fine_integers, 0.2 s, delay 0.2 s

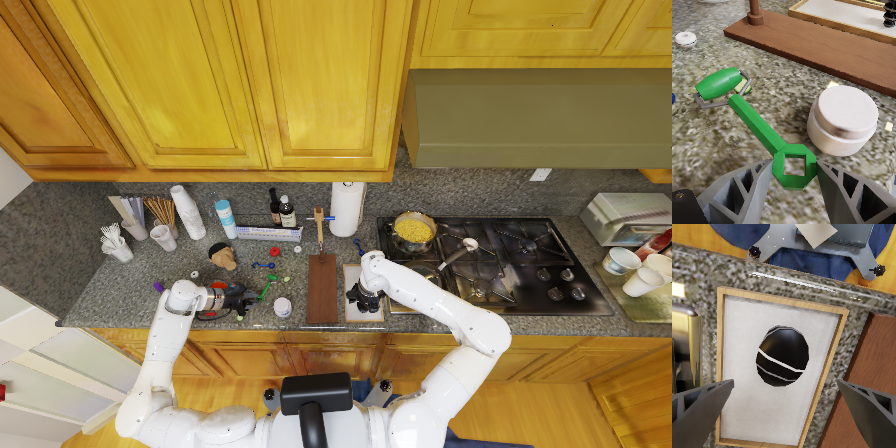R 430 -165 116, 21 3 -98, -11 99 1, 73. L 485 249 65, 27 -70 -66, -91 -40 6, 29. Camera -87 -37 1111, 67 -4 -74, -6 -100 -1
42978,-16500,11634,-1594,29249,332,7275,48530,24939,6473,21033,-13291,8971,2873

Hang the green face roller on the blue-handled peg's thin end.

42978,-16505,11634,-1591,29256,325,7270,51999,21628,10655,21888,-8584,7691,0
